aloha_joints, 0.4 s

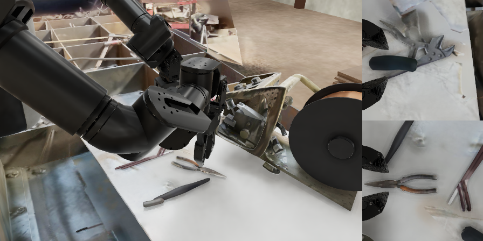R joints -49 -25 63 -79 39 11 86, 480 -113 49, -1 0 -100, 82 57 0, 38. L joints -93 17 -122 -83 -136 -55 39, 479 140 62, 1 13 -99, 100 -5 0, 54. Camera 66 -740 641, 40 75 -52, 88 -47 0
[-1.619, 0.304, -2.132, -1.440, -2.378, -0.954, 0.682, 0.59, -0.862, -0.430, 1.094, -1.377, 0.673, 0.196, 1.507, 0.41]

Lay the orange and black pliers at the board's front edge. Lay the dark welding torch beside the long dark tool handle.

[-1.618, 0.305, -2.140, -1.442, -2.382, -0.950, 0.680, 0.59, -0.870, -0.419, 1.105, -1.369, 0.677, 0.187, 1.508, 0.40]
